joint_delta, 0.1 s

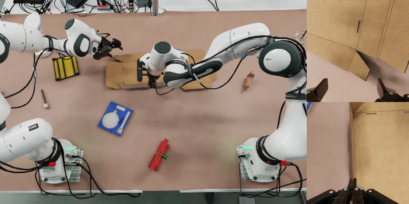R joints 12 52 47 -100 -45 140 -13, 390 46 48, -1 21 -98, 100 3 -1, 4. L joints 27 52 -47 -113 18 163 145, 622 260 40, 13 -48 -86, -25 83 -50, 89. Camera -91 14 1037, 34 1 -94, 0 -100 -1

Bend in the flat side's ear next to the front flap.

R500500500500500500500496 L474506515505504514486500
